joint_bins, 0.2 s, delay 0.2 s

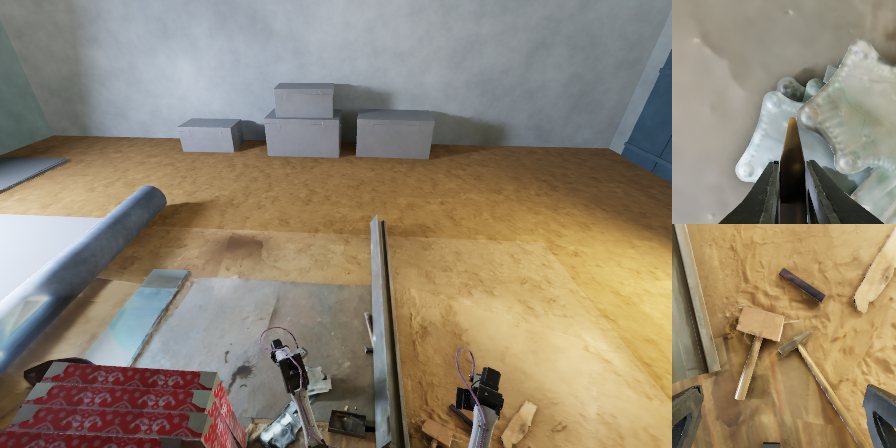R joints -12 75 92 -80 -5 -10, 277 -270 431, 46 0 -89, 0 -100 0, 90. L joints 43 148 109 -42 32 65, 434 509 83, 46 -30 -84, -44 -90 8, 14. Camera -512 7 1625, 81 26 -53, 30 -95 0

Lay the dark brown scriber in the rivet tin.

128 128 128 128 128 128 255 120 109 96 121 125 161 20
